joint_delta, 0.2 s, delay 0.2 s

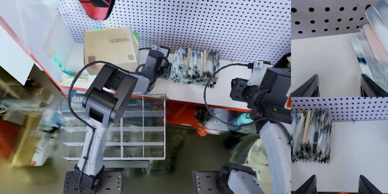R joints -15 59 39 -22 -9 0, 312 -283 174, 76 -3 -65, -13 -99 -11, 47. L joints -28 130 71 24 2 -11, 498 -41 18, 71 -42 -57, -39 -90 18, 47. Camera -30 34 798, 42 1 -91, 0 -100 -2

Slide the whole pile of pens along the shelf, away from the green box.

R500500500500500500499 L473523507506503489499
